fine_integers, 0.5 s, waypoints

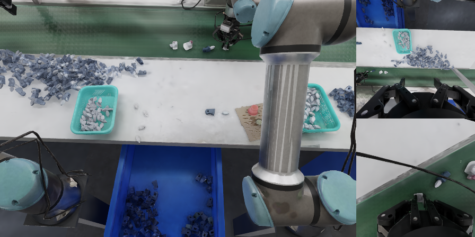R 743 -212 13, 0 1 -100, 48 88 0, 19. L 368 455 425, 47 2 -88, -2 100 1, 88. Camera -118 -16 750, 51 3 -86, 4 -100 -1
74257,-21153,1257,-7754,-30413,-86,1879,36753,45547,42540,-259,26494,149,8754

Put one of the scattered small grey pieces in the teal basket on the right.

74226,-21110,6421,-7760,-30412,-86,3575,36754,45546,42543,-259,26494,149,8760
